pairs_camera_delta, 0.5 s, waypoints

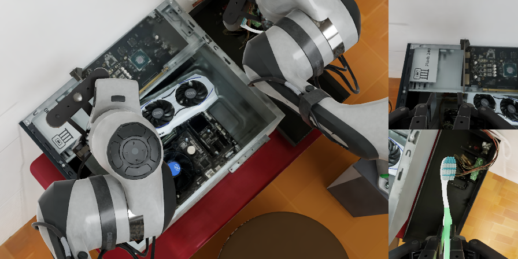R 174 -187 1076, 12 11 99, 43 -90 5, 11. L -176 -12 986, -29 -12 95, 71 -69 13, 35. Camera 1250, 0 -20 -98

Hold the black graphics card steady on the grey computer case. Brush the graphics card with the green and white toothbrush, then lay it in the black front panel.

R: position x=+57 y=+47 z=+81 rotation rx=-5.0 ry=-1.6 rz=+18.8 grip=-11 | L: position x=+1 y=-6 z=-7 rotation rx=-0.6 ry=+0.7 rz=+1.1 grip=+1
